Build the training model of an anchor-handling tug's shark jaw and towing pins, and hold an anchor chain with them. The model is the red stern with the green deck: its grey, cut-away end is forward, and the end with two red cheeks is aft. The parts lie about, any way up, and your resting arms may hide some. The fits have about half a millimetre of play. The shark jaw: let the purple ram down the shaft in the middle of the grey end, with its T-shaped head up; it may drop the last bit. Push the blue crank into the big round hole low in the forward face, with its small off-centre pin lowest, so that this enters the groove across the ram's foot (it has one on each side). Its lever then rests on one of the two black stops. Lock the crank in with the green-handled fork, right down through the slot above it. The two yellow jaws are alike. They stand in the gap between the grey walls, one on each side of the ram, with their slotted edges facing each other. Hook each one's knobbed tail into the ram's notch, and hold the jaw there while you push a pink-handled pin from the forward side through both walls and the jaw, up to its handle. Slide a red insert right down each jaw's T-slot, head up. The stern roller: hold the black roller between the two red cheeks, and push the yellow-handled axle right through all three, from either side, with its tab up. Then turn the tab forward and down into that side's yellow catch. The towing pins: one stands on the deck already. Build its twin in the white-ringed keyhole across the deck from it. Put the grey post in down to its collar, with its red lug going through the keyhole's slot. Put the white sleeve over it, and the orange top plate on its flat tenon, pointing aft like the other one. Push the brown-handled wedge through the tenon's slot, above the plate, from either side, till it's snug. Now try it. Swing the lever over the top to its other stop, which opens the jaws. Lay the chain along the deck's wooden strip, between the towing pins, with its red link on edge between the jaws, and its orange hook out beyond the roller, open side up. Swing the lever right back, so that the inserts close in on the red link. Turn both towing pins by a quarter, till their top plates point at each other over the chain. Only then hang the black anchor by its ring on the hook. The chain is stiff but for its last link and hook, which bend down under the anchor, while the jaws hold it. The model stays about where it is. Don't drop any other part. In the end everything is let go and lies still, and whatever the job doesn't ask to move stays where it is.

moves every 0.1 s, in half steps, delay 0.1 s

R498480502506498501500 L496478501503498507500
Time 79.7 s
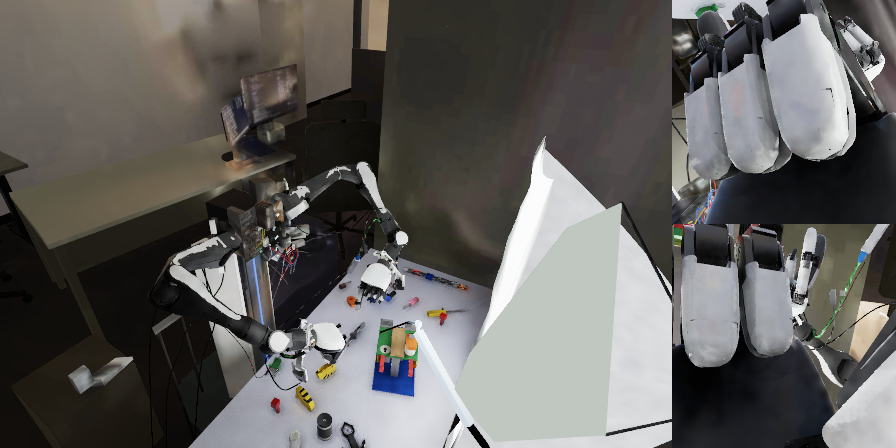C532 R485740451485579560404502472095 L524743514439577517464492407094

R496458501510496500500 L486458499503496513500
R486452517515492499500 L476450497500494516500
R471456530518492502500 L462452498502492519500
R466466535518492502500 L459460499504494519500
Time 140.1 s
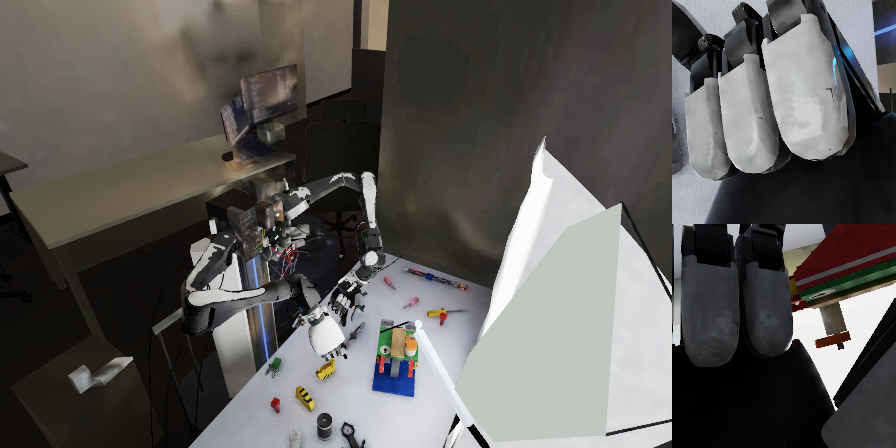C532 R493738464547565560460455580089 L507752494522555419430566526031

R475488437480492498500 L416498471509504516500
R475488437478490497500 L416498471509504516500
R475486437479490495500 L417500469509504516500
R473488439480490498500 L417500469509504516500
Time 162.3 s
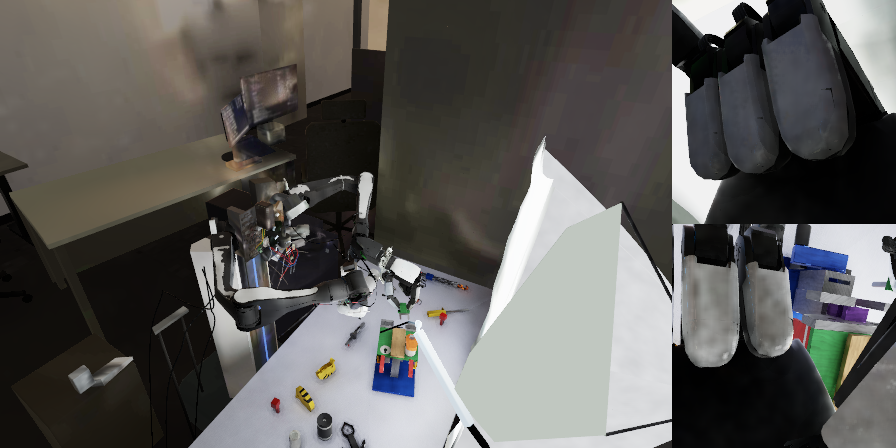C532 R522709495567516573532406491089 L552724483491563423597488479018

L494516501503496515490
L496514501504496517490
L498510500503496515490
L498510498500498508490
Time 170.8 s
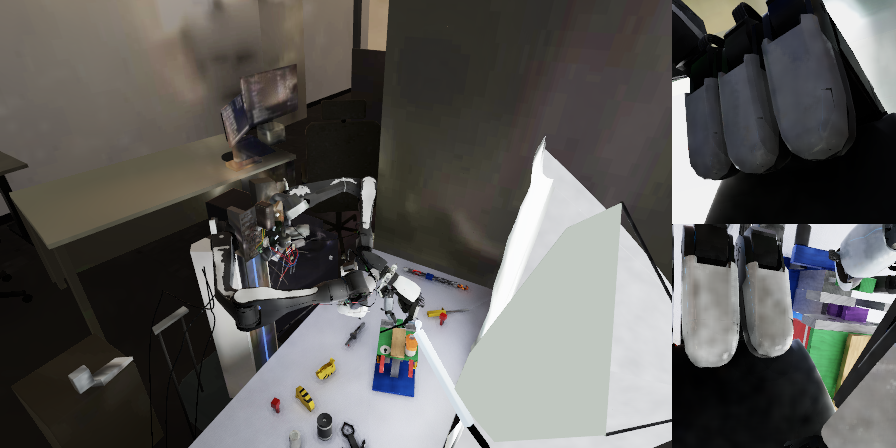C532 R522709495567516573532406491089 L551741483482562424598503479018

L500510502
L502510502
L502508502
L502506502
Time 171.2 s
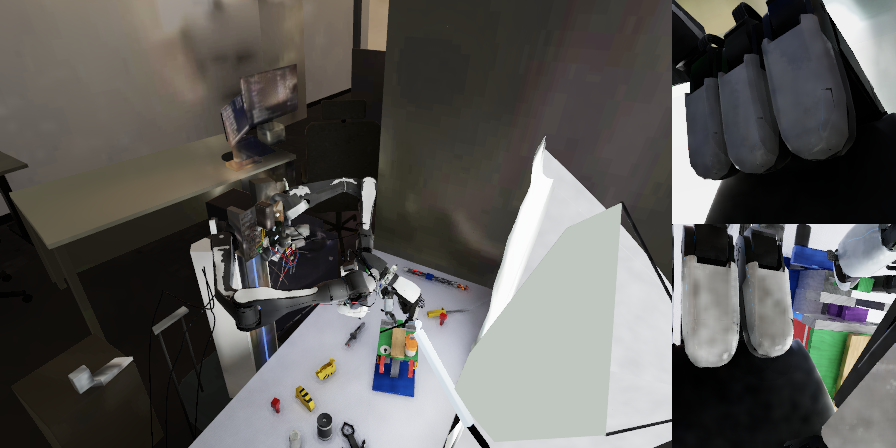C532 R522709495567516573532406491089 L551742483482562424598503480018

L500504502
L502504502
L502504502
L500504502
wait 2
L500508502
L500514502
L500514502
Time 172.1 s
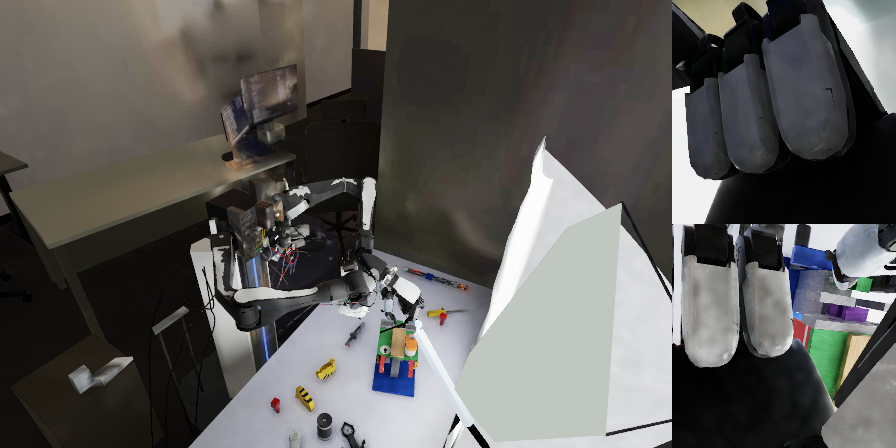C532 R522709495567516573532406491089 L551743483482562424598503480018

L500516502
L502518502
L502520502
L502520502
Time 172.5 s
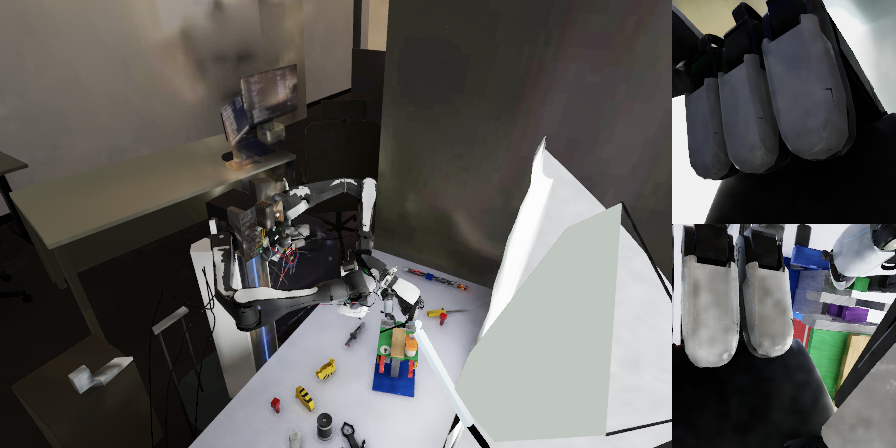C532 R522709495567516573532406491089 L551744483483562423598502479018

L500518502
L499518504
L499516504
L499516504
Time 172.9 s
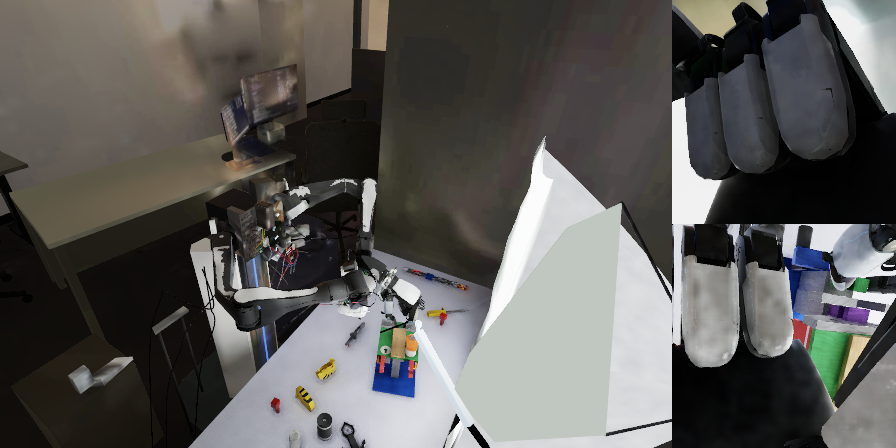C532 R522709495567516573532406491089 L551744483483562423598501479018

L499516504
L499516504
L497516503
L497516503
L497516503
L499516504
L499516504
L499516504
L497516505
L501510504
L505506505
L503504505
L503502503
L502500502
L500500500
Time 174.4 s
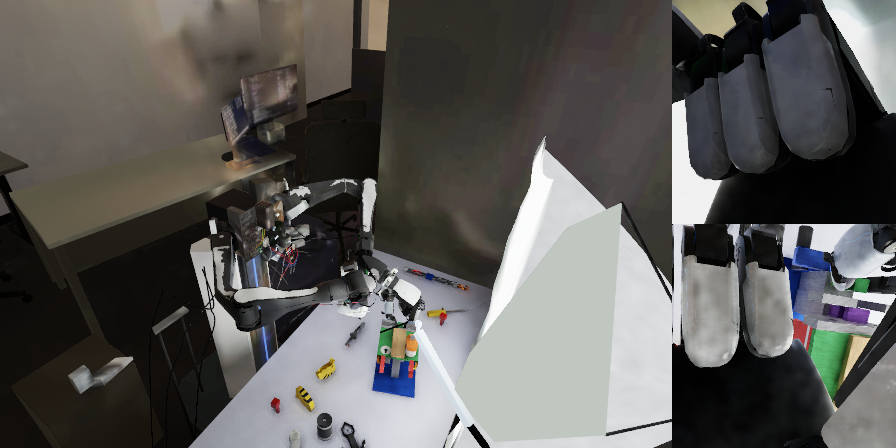C532 R522709495567516573532406491089 L552745482482562424598502479018

L502498500
L506496501
L507498504
L507500504
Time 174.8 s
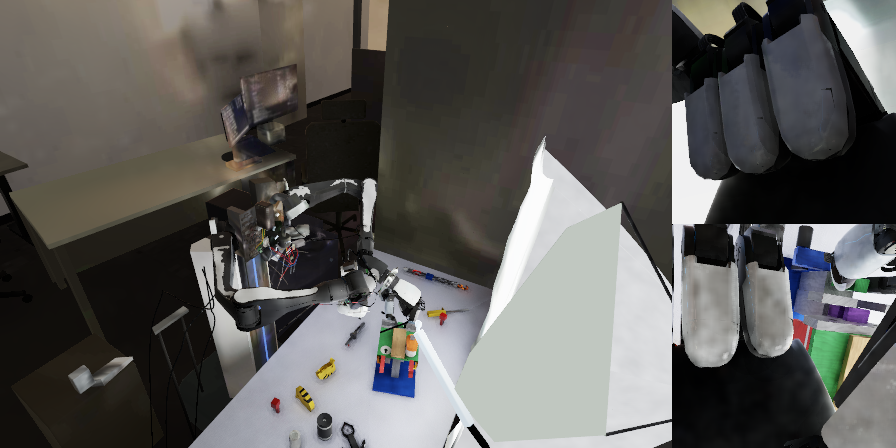C532 R522709495567516573532406491089 L552745482482563424598503479018

L503500505
L501500506
L495500503
L490498498500502500490
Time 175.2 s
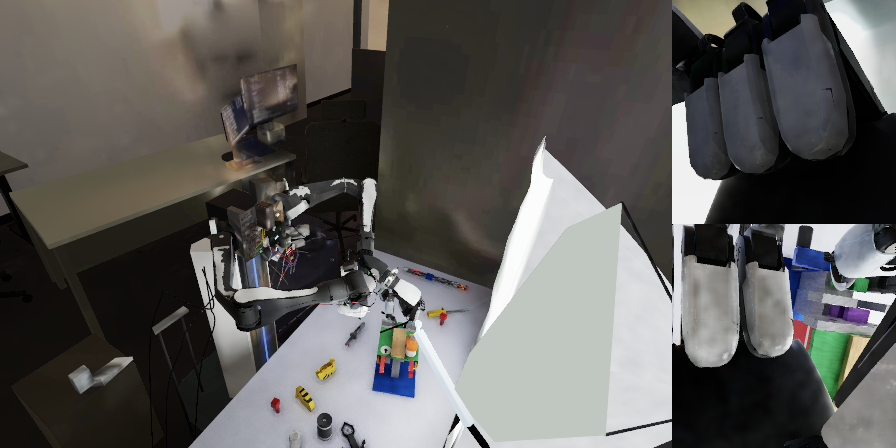C532 R522709495567516573532406491089 L552745483482562424598503479018

L492498498
L498498498
L502498498
L500500498
L498504500
L498506500
L498506500
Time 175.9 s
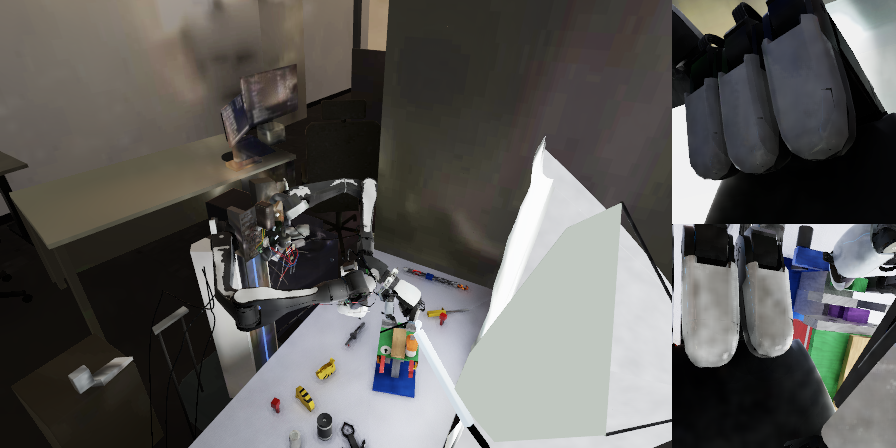C532 R522709495567516573532406491089 L552745483481562424598503479018

L498504500
hold
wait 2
L500504500
L500508500
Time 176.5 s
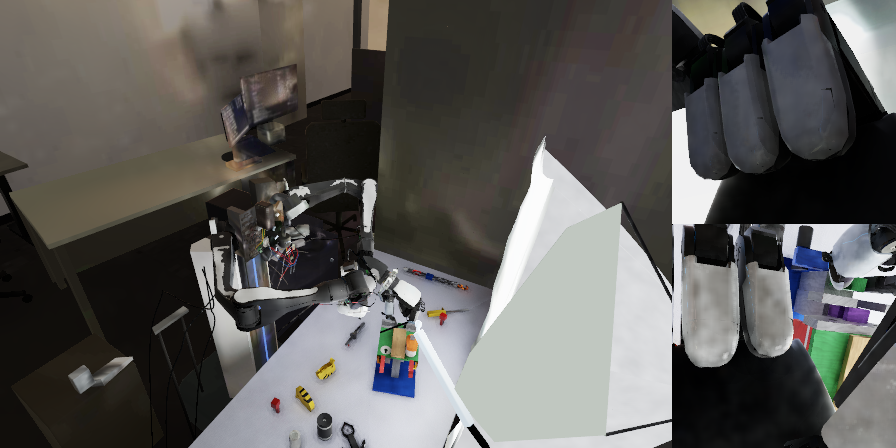C532 R522709495567516573532406491089 L552746483481562424598503478018

L500508500
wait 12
L502500502
L502496502
L502496502502498500522
L500498500500500500522
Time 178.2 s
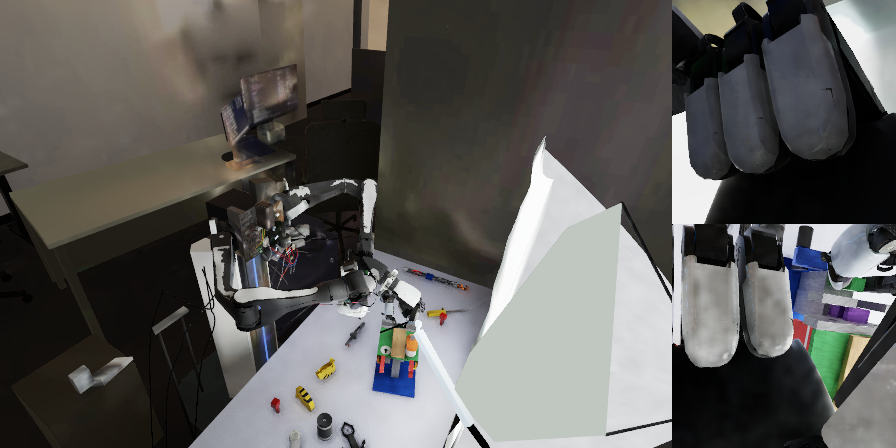C532 R522709495567516573532406491089 L552746483481563424598503478019

L498498500500500500516
L497492493498500500511
L498490489496500501507
L496490489496502501506
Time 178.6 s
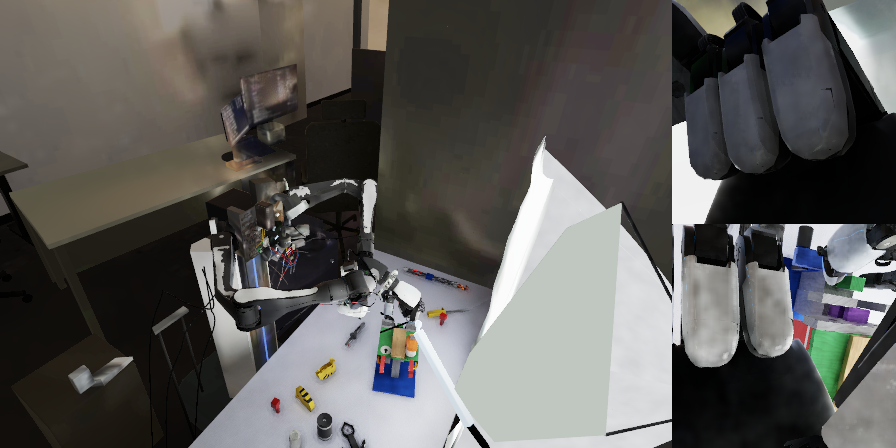C532 R522709495567516573532406491089 L552747484482564426598503479030

L497492493496502499505
L497494495
L500490500
L502484502
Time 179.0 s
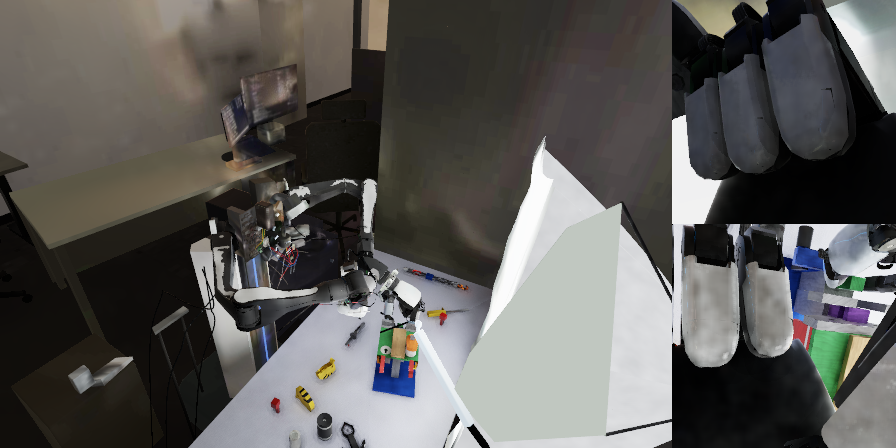C532 R522709495567516573532406491089 L552746483482563425598503479031

L501474504
L501468506
L502460509
L502456509
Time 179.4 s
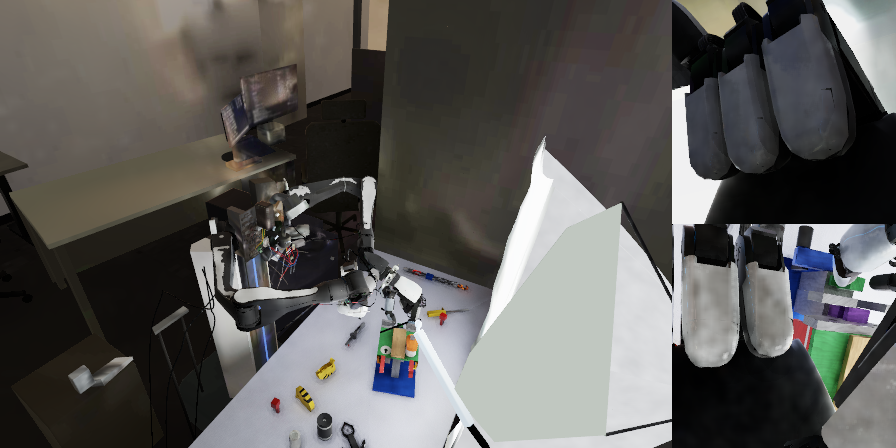C532 R522709495567516573532406491089 L552742484482563425598503479031

L503472507
L501488504
hold
L496500499
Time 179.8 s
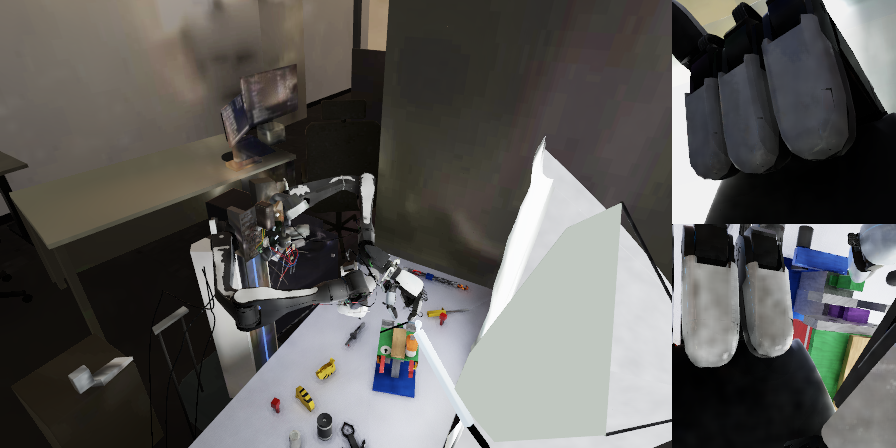C532 R522709495567516573532406491089 L553737485482563424598502479031

L496502499
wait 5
L498496520499496504500
L495490540496492507500
L496500563494494509500
L499512578494498509500
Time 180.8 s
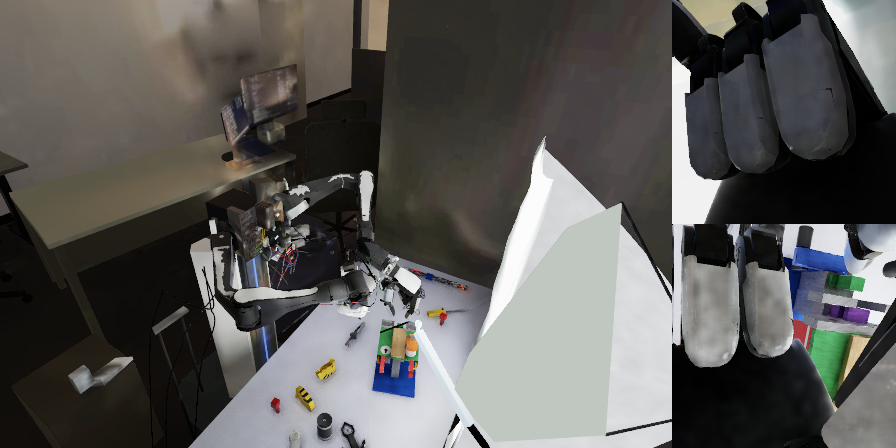C532 R522709495567516573532406491089 L551736489481560422598506481031

L503518580496500507500
L505520579497498505500
L505524579499496506500
L501528580501496506500
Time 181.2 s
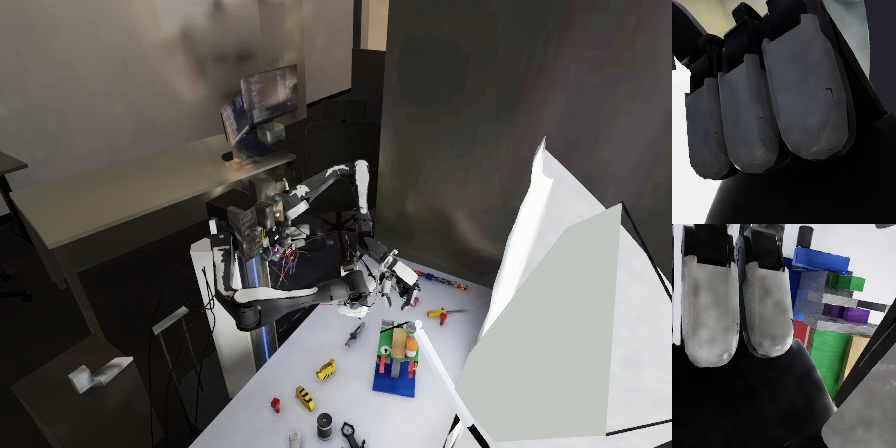C532 R522709495567516573532406491089 L550740502478553418598512481031

L503530580501494504500
L503532580503492503500
L503532579504490501500
L504530577506488501500
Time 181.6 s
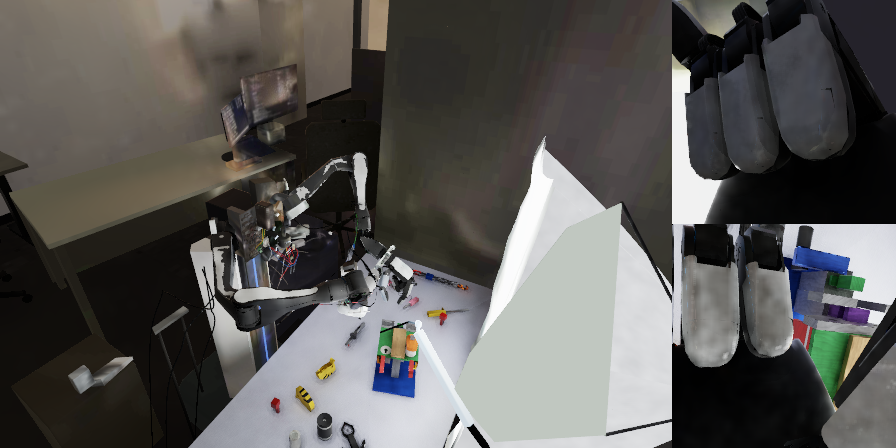C532 R522709495567516573532406491089 L550745514479550416598517486031

L501530578508486500500
L502528574506484499500
L500528574507484497500
L500528574509482498500
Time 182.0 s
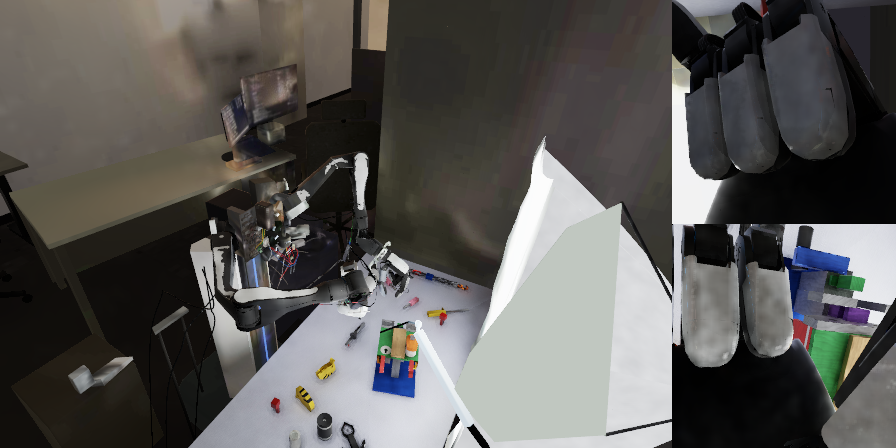C532 R522709495567516573532406491089 L550751530489552415598518498031

L499526571509480498500
L499522571507478497500
L500518576509478496500
L502518576511480494500
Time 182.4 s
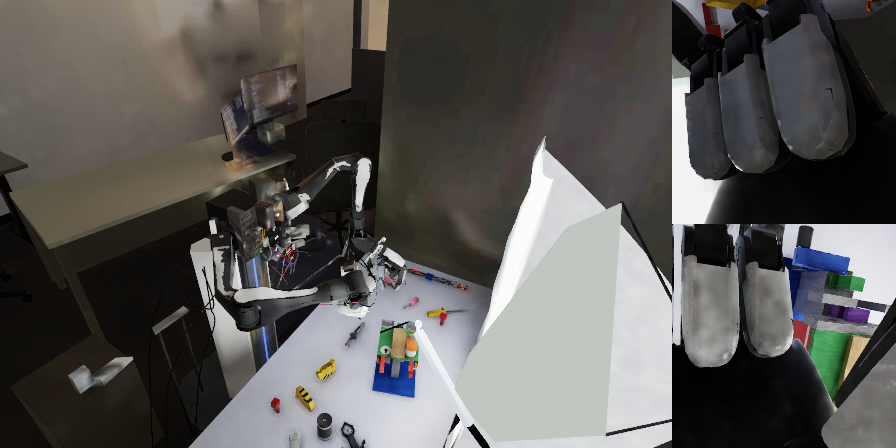C532 R522709495567516573532406491090 L551755544502556417598515513031

L504512575510480492500
L502510576510480492500
L502508576510482492500
L503508570510484492500
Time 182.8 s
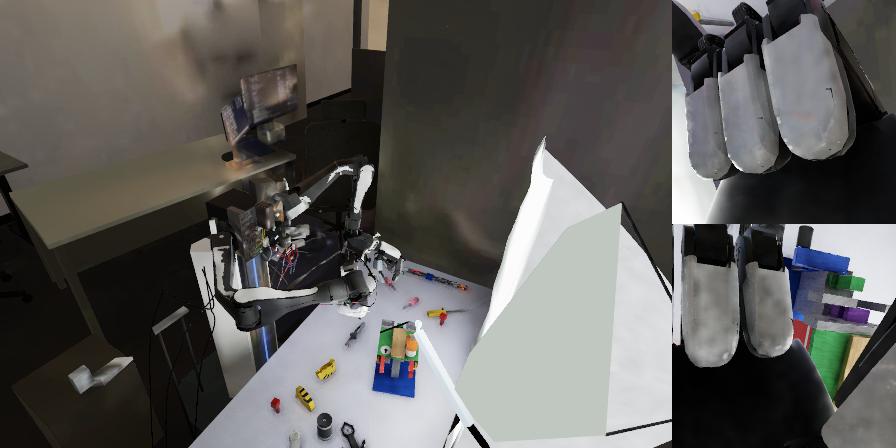C532 R522709495567516573532406491090 L552756559516560422596509527032

L505508561510488494500
L504506548508490493500
L506504540505492495500
L505502532503494495500
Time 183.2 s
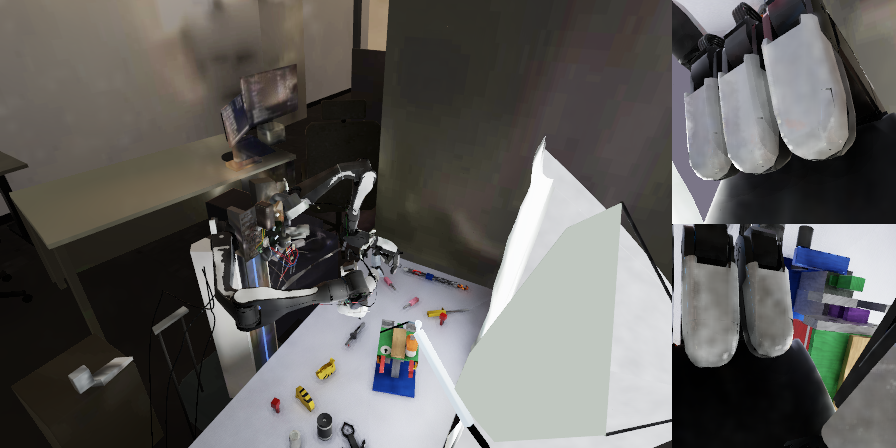C532 R522709495567516573532406491090 L552757569525563427594504535032

L504502521
L503506515503496497500
L503510513
L503510515500494498500
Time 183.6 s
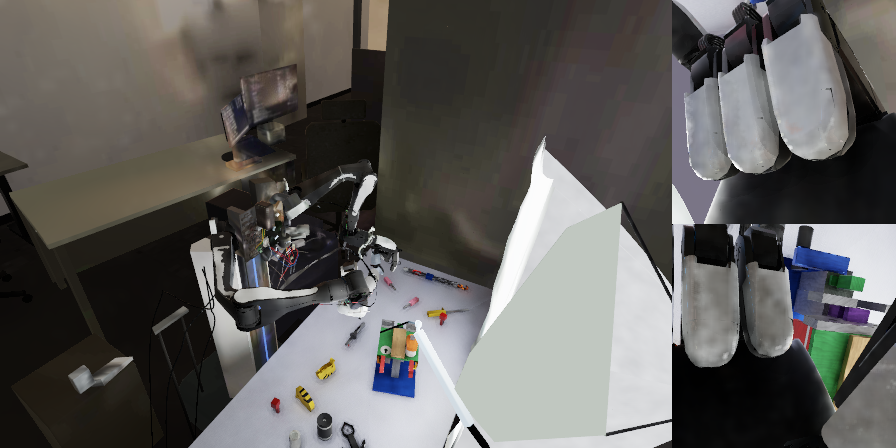C532 R522709495567516573532406491090 L552758573528564428593501538032

L503510515502494498500
L503510515502494498500
L503510513502494498500
L502506509
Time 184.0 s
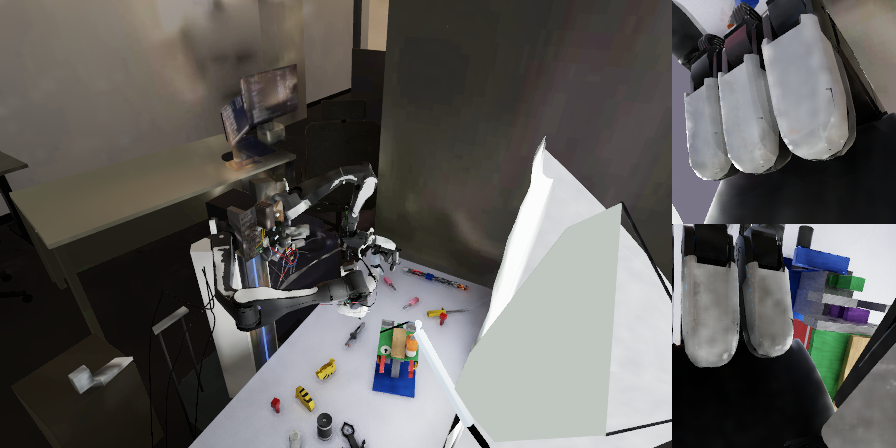C532 R522709495567516573532406491090 L552760576531564430591500541032

L502502502
hold
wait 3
L503516495
L504530491498500498500
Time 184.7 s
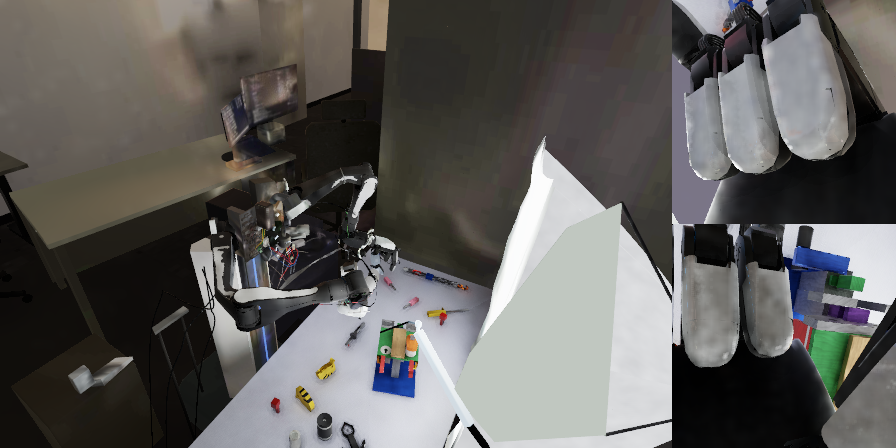C532 R522709495567516573532406491090 L552760577532565431591500542032

L502534490
L497524495
L498520498
L501518496
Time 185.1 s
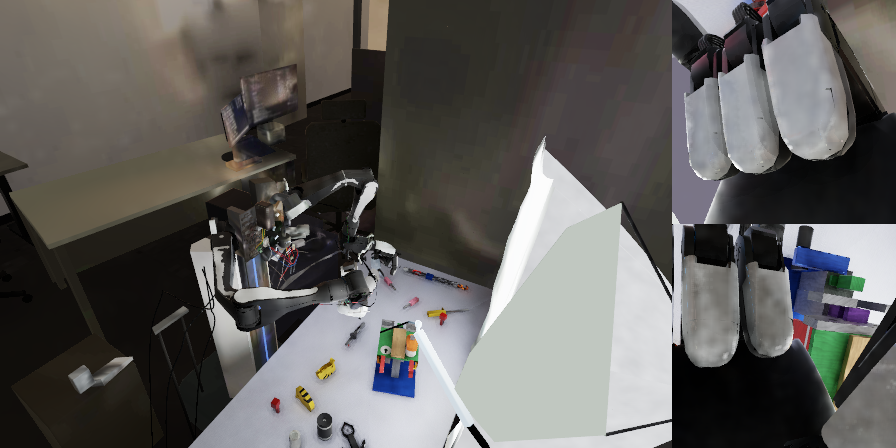C532 R522709495567516573532406491090 L553766575533564431591499542032

L501518496
L499518496
L500514498
L500512498
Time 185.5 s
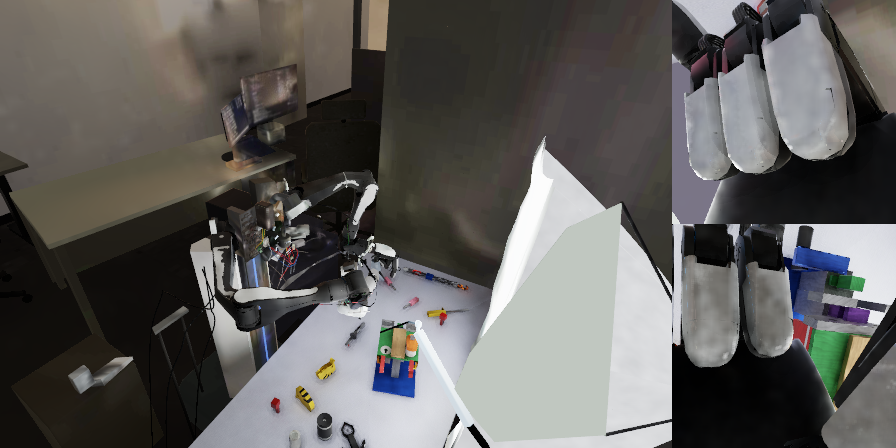C532 R522709495567516573532406491090 L553768575533564431591499542032

L500514498
L500512498
L498508498500500500467
L500502500500500500467
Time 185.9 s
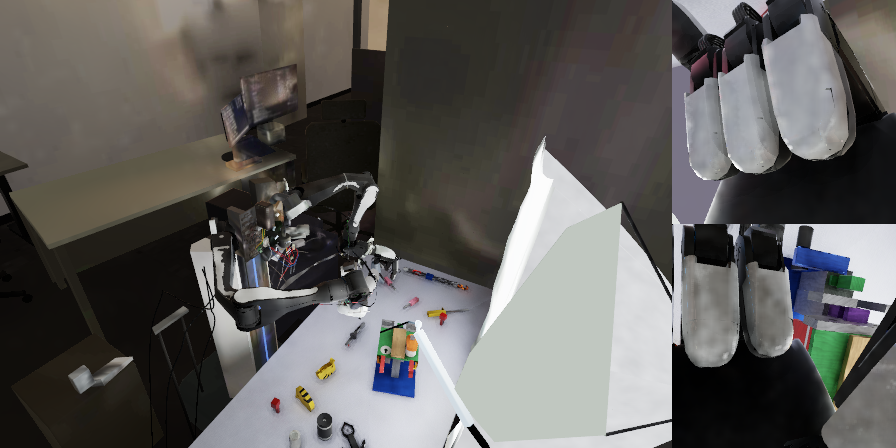C532 R522709495567516573532406491090 L553771574533564431591499542027

L500500500500500500481
L500500500500500500489
L500500500500500500489
L500500500498500500489
hold
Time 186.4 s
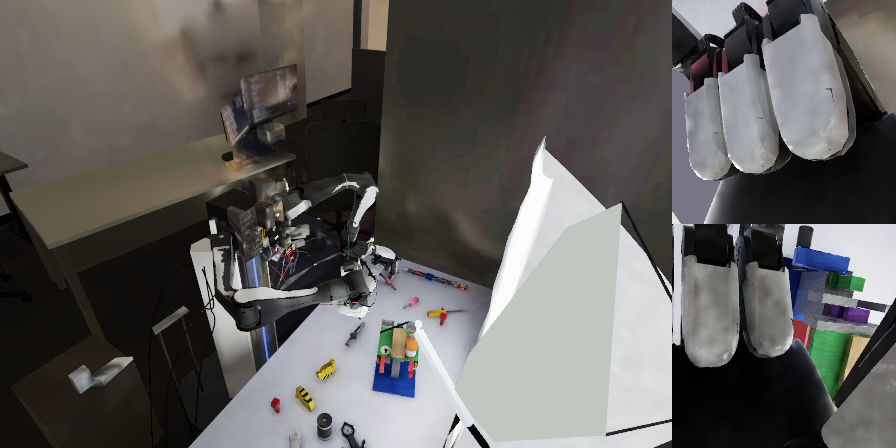C532 R522709495567516573532406491090 L553771574533564431591499542015

hold
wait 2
L500484500500502502490
L500470500500506502490
L507450479501516504490
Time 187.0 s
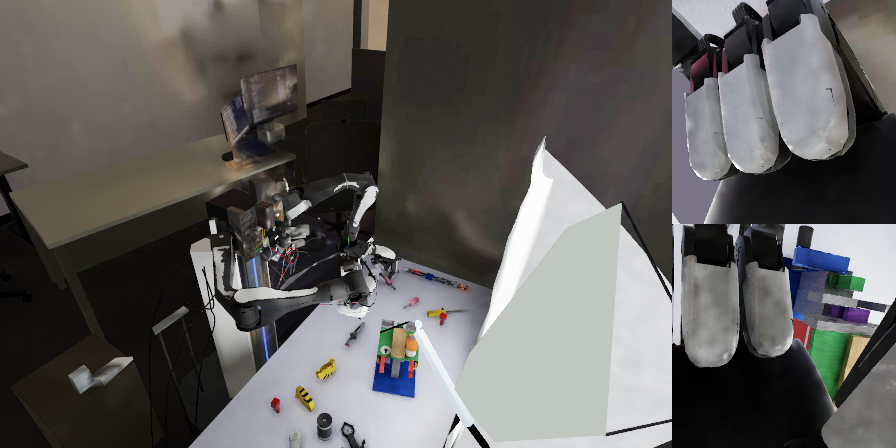C532 R522709495567516573532406491090 L553770574532564430591500542014

L511440457500522508490
L518440438499522506490
L523444433497520503490
L521450431497518505490
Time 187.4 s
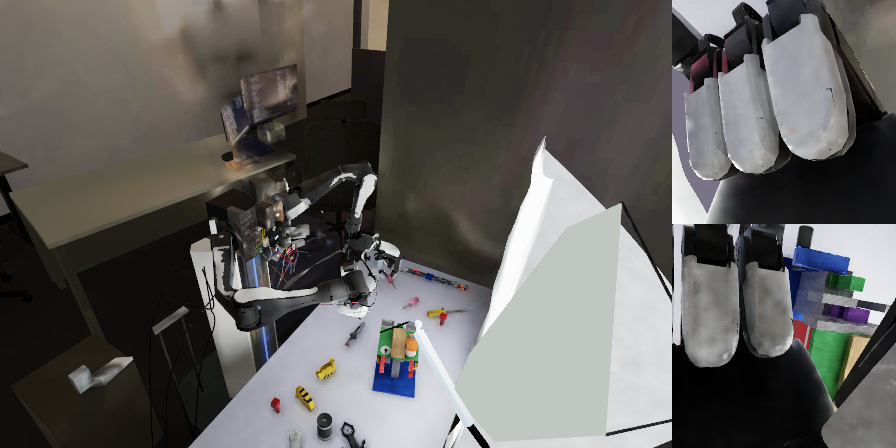C532 R522709495567516573532406491090 L554761566519566427595505529014

L514468456497510503490
L514470454496508501490
L512470443499510504490
L512466427497512505490
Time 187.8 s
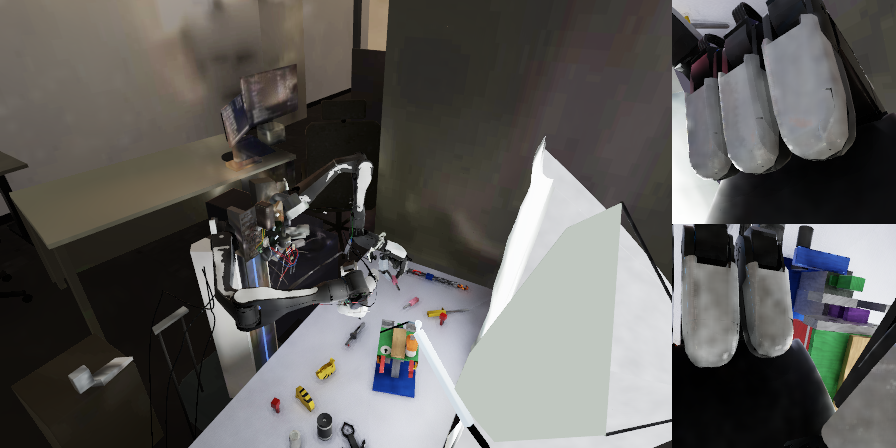C532 R522709495567516573532406491090 L557756557510566426597508521014

L520462427495512503490
L522464427495510503490
L519468424495510505490
L515476450493504505490
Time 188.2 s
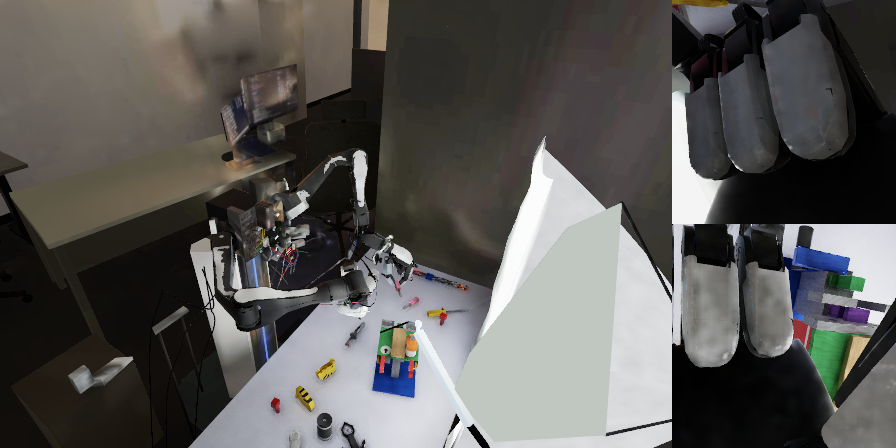C532 R522709495567516573532406491090 L558751543500567426599512511014

L511478449491506504490
L509480441497510505490
L511476423494512507490
L508482444493506505490
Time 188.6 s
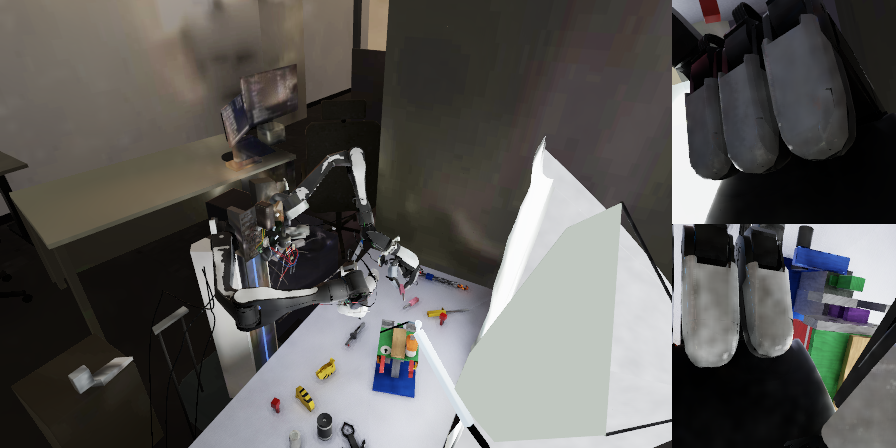C532 R522709495567516573532406491090 L561747535495567426599514506014

L505484442492506507490
L506482436496510507490
L510474418492512507490
L505482442493508505490
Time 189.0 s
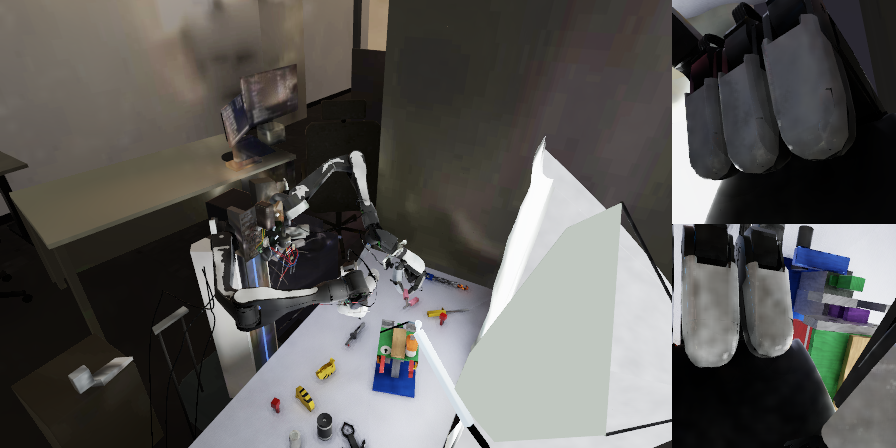C532 R522709495567516573532406491090 L563744524488567426599517499014

L503486441492508507490
L501486441496512507490
L504482435494512507490
L500486445494510507490
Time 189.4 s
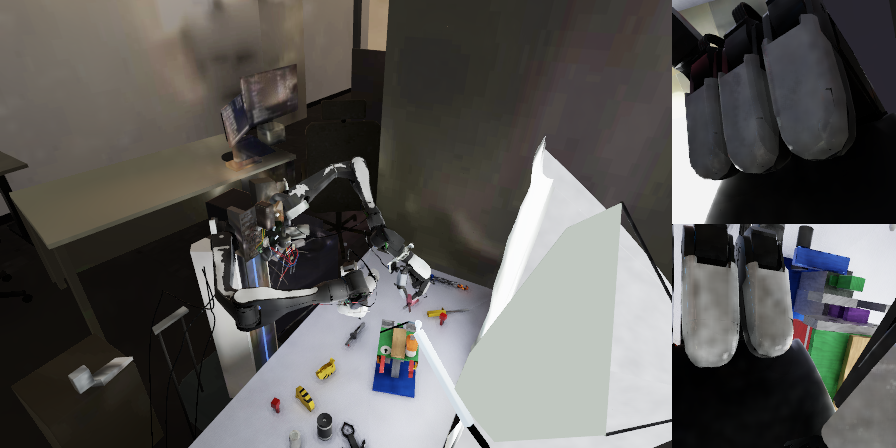C532 R522709495567516573532406491090 L564741512479565427597520490014

L498490452494508507490
L498494463495508505490
L497496469497508503490
L497496475499506504490
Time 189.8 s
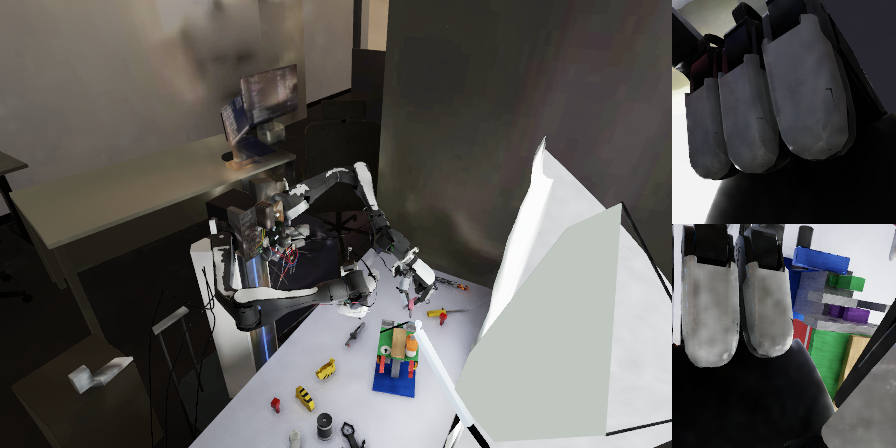C532 R522709495567516573532406491090 L564739505473563427596524484014

L497494475497504503490
L498496483
L497498487
L497498487
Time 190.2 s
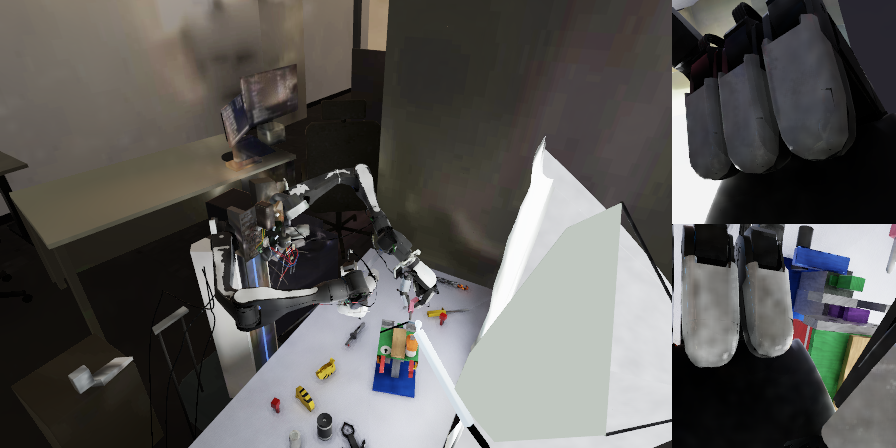C532 R522709495567516573532406491090 L564739502470562428595525482014

L497498485
L495498485
L496498489
L497498493
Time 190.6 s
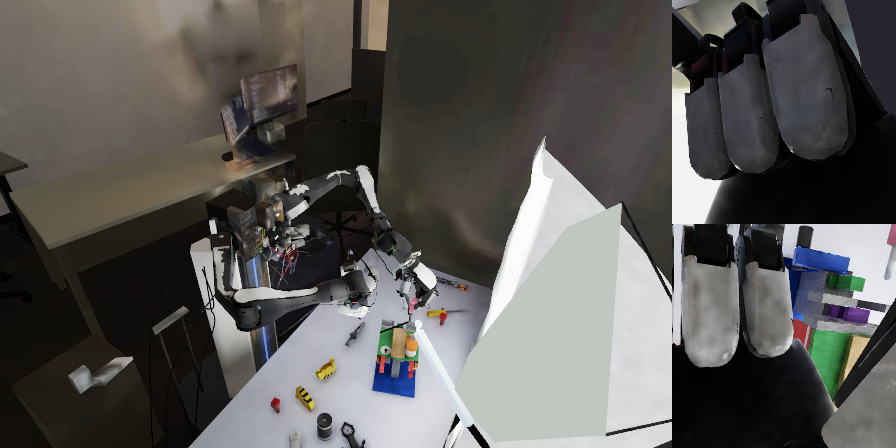C532 R522709495567516573532406491090 L563739500470562428595525482014

L499498496
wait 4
L500498492500500502490
L499498487
L497498485
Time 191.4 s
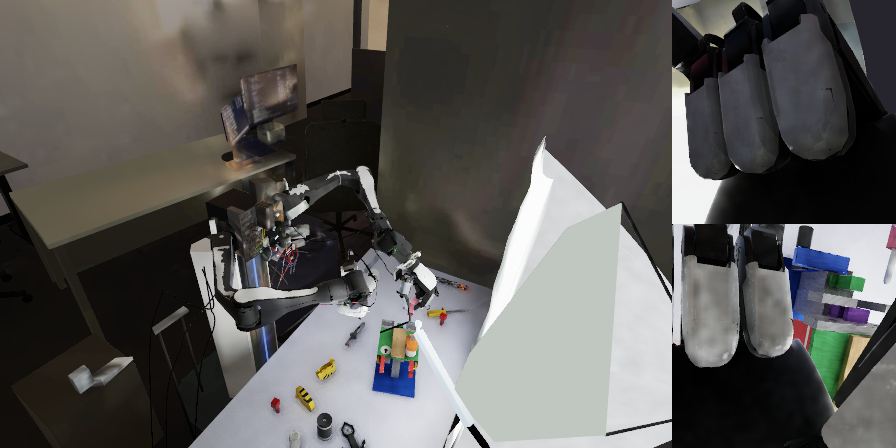C532 R522709495567516573532406491090 L563739498469562428595525481014

L497498487
L496500489
L496500489
L496500489
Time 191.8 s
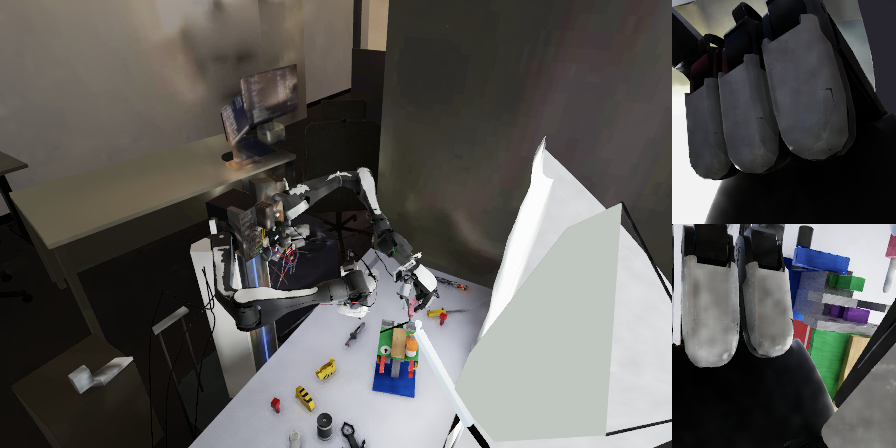C532 R522709495567516573532406491090 L563739496469562428595526481014

L496500489
L496502491
L497500493
L500500498
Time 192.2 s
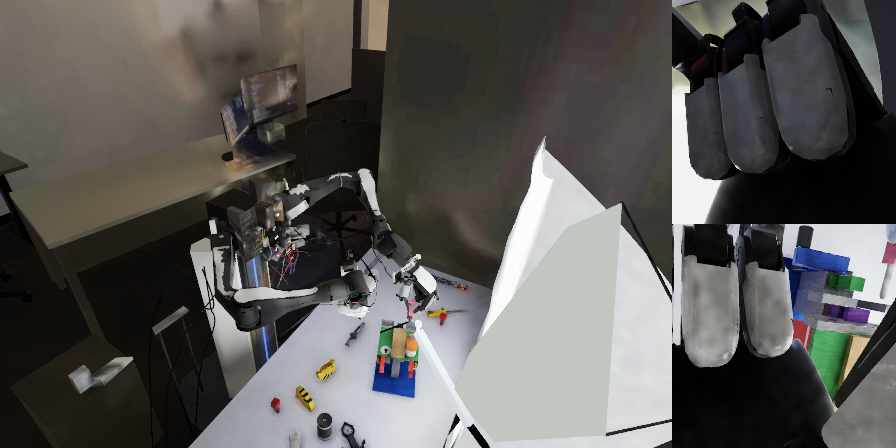C532 R522709495567516573532406491090 L562739495469562428595526481014

hold
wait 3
L498500498500500502490
L499500496
L498500491
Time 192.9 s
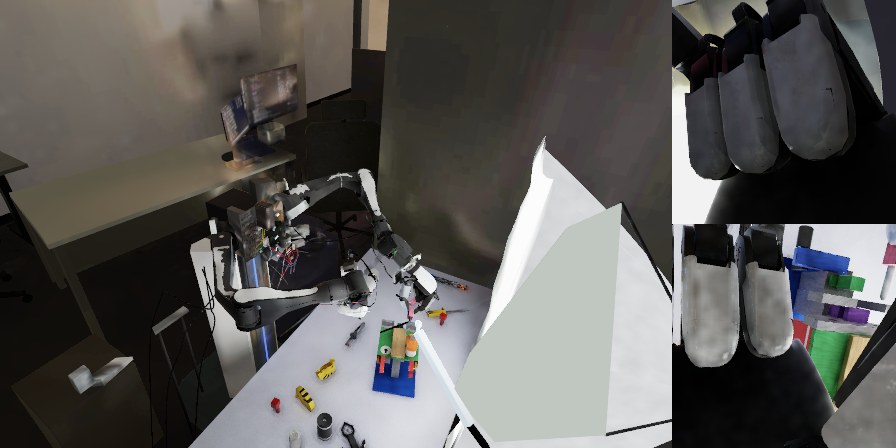C532 R522709495567516573532406491090 L562739494469561428595526482014

L496500489
L496500489500500502490
L498500491
L498498491
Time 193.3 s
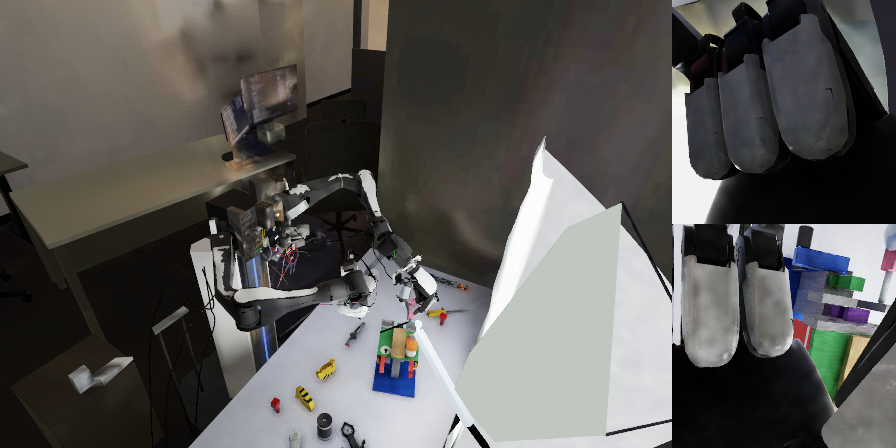C532 R522709495567516573532406491090 L562739493468561427595527481014

L498498491500500502490
L497498493
L499500496
hold
